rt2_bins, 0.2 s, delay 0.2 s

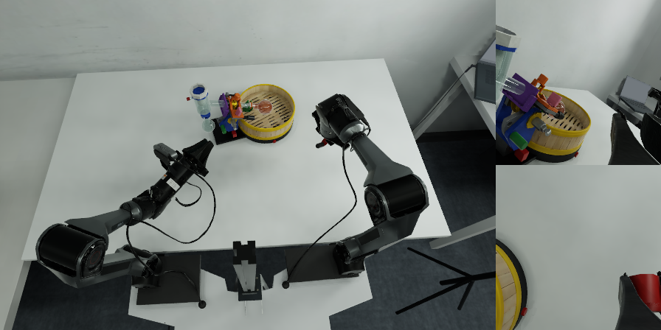R 331 -278 166, 23 -24 -94, -85 -51 -7, 20. L 286 97 238, 73 -68 9, -65 -65 40, 15. Camera -144 -4 924, 46 -1 -89, -6 -100 -1

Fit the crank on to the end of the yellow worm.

0 137 142 125 114 128 150 236 130 147 119 148 135 128 214
